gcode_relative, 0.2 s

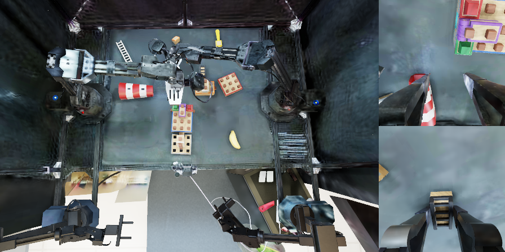R 184 77 28, 15 25 -96, -87 50 0, 31. L -6 52 172, 2 2 -100, -100 -4 -2, 39. Camera -310 -5 1035, 19 -1 -98, -1 -100 1

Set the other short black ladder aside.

T1 G91 G1 X0.3 Y0.0 Z0.8 A0.0 B0.0 C0.0 S19.6
T2 G91 G1 X0.0 Y0.0 Z0.0 A0.0 B0.0 C0.0 S37.8
